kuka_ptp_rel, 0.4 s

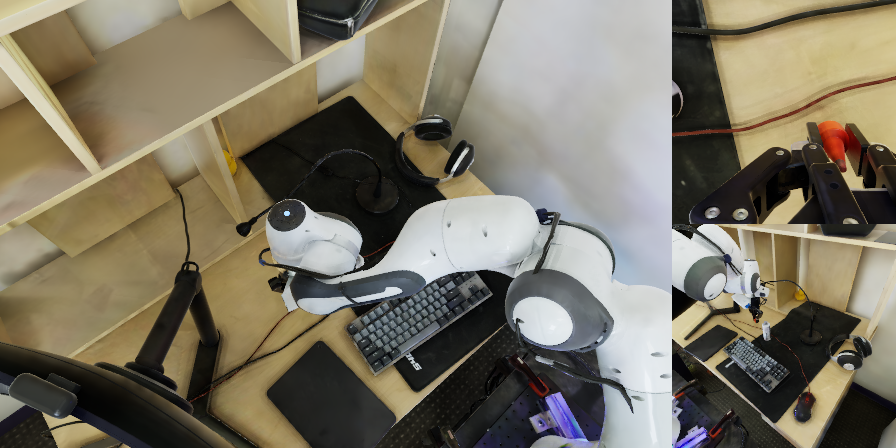R joints -16 49 35 -93 -33 130 45, 660 161 49, -4 2 -100, 25 97 1, 24. Camera 327 341 1101, 34 -30 -89, -65 -76 1

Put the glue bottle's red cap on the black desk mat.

PTP_REL {A1 0.40, A2 1.10, A3 -0.60, A4 0.11, A5 -0.88, A6 1.10, A7 0.47}
GRIP(0.2)
